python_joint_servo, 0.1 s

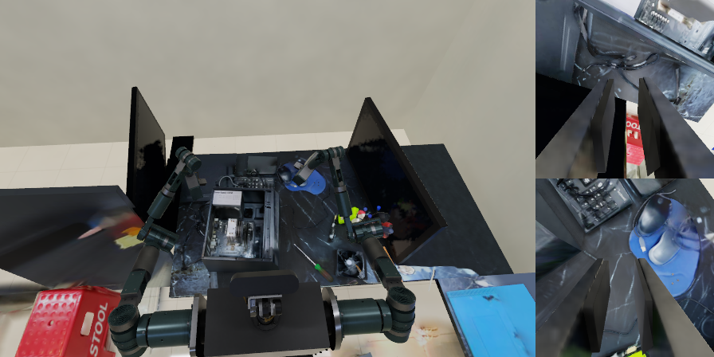R joints -35 87 78 -73 23 105 -33, 657 -196 261, 32 22 -92, 75 -65 11, 15. L joints -150 -88 127 -81 -42 128 23, 554 279 307, 0 2 -100, -94 -35 0, 15. Camera -122 2 1393, 56 -3 -83, -6 -100 0
right.servo_j([-0.610, 1.510, 1.356, -1.274, 0.403, 1.825, -0.582])
right.gripper.move(0.015)
left.servo_j([-2.625, -1.534, 2.220, -1.421, -0.725, 2.226, 0.397])
left.gripper.move(0.015)

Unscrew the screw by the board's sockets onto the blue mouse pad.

right.gripper.move(0.014)
left.servo_j([-2.692, -1.510, 2.180, -1.338, -0.721, 2.225, 0.389])
left.gripper.move(0.013)
